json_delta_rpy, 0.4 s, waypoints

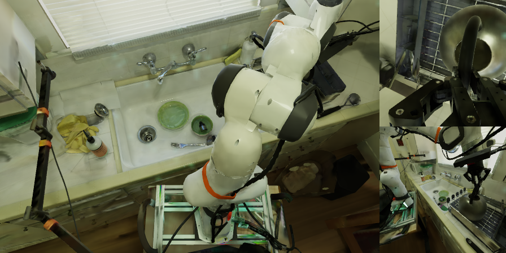R 541 -378 300, 23 -26 -94, -47 81 -34, 19. Camera -174 107 1075, 45 0 -89, 0 -100 0

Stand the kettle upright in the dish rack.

{"arm": {"position": {"x": -0.6, "y": 0.9, "z": -2.9}, "rotation": {"roll": 0.2, "pitch": 0.4, "yaw": 0.0}, "grip": 0.52}}
